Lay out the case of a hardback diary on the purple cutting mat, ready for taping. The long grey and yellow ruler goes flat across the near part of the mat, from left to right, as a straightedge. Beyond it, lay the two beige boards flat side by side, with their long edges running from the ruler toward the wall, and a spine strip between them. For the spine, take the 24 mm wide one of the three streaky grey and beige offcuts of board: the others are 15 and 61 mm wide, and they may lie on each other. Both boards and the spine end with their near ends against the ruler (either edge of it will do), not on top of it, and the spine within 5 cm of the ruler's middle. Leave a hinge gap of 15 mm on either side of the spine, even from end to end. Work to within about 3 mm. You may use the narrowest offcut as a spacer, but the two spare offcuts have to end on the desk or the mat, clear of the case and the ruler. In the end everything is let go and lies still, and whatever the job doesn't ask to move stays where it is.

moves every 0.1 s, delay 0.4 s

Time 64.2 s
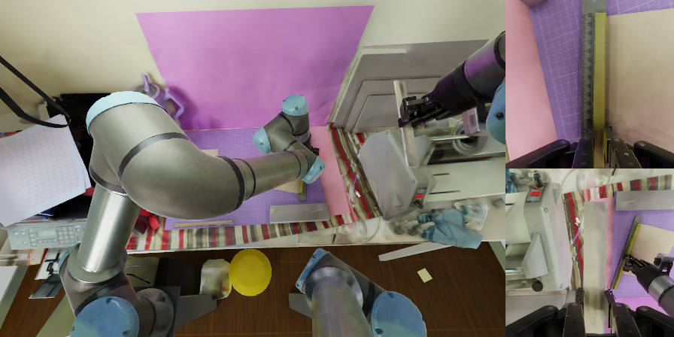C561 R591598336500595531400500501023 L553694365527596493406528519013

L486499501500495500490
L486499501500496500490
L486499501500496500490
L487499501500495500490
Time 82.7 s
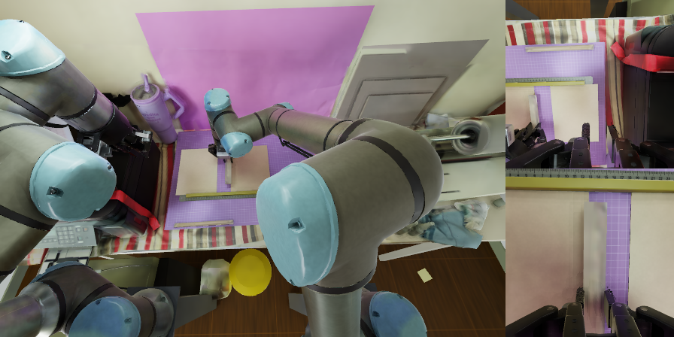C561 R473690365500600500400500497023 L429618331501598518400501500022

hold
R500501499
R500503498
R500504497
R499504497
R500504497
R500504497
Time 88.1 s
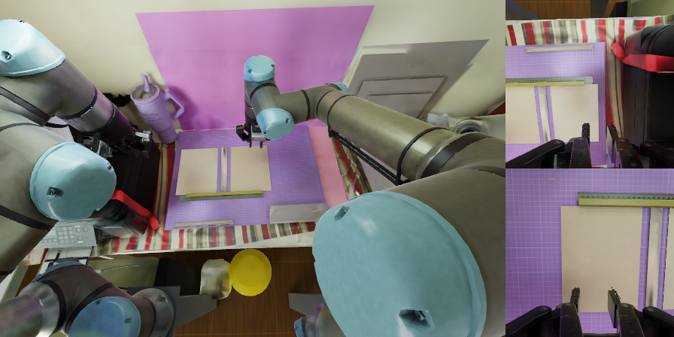C561 R515654368497600505400498498033 L429618331501598518400501500022

R576455441505501499500
R559467443505501498500
R544476450504501498500
R529485461503501498500
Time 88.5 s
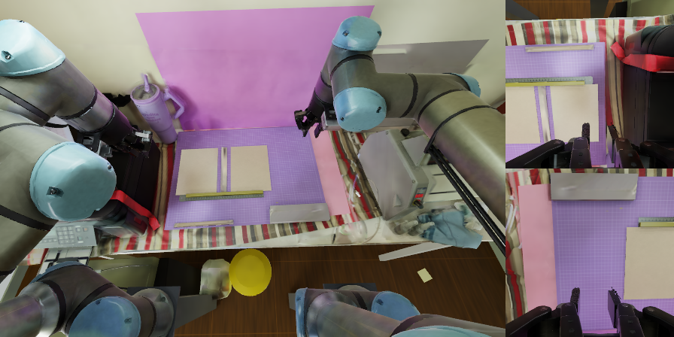C561 R554629352497599512400497500033 L429618331501598518400501500022

R516492476
R506498490
R502500498
R500501500
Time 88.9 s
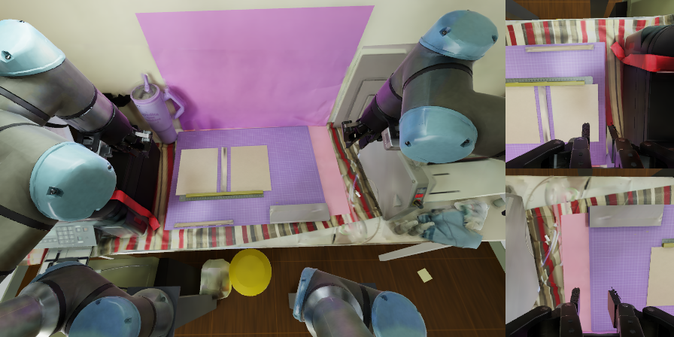C561 R572619333500598518400500500033 L429618331501598518400501500022

hold
hold
hold
hold
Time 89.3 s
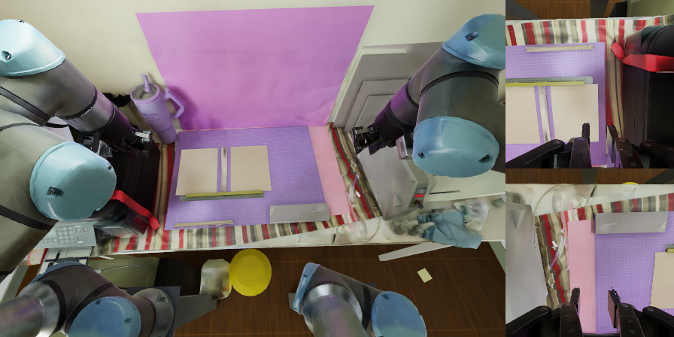C561 R574618331501598518400500500033 L429618331501598518400501500022

hold
hold
hold
hold
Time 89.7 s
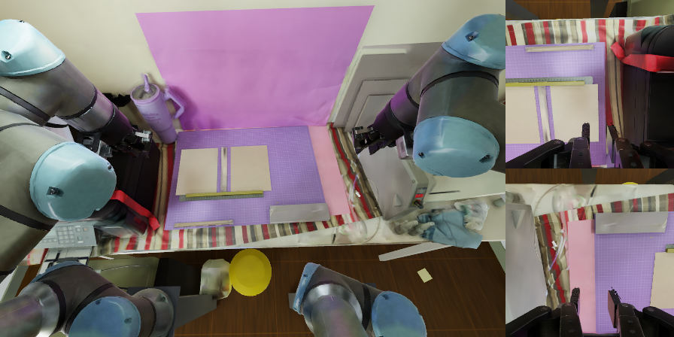C561 R573618331500598518400500501033 L429618331501598518400501500022

hold
hold
hold
hold
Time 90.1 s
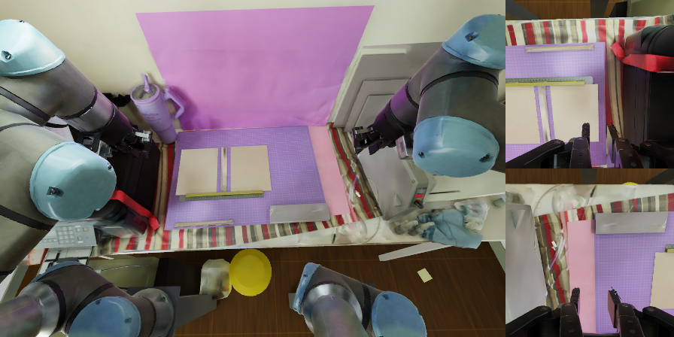C561 R573618331500598518400500501033 L429618331501598518400501500022

hold
hold
hold
hold
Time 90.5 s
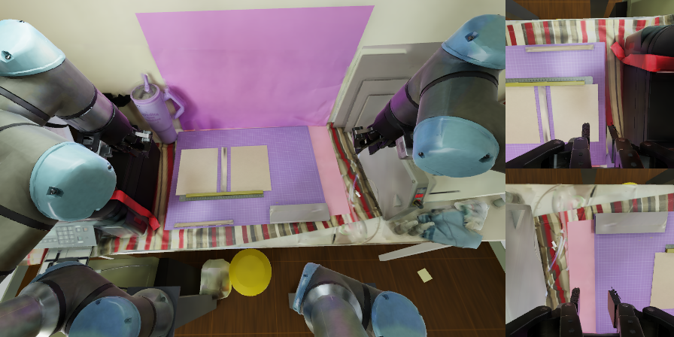C561 R573618331500598518400500501033 L429618331501598518400501500022

done
